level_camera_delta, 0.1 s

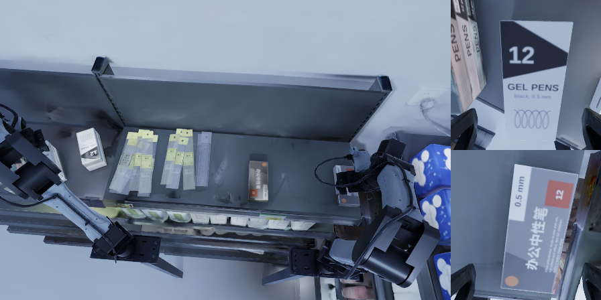R 429 851 326, 1 97 22, 100 -3 9, 92. L -625 822 416, -4 100 5, 87 1 50, 87. Camera 930, 1 88 47, 100 -1 0

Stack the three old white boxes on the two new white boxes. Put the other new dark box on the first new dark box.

R507503505502498504501 L500500500500500500501
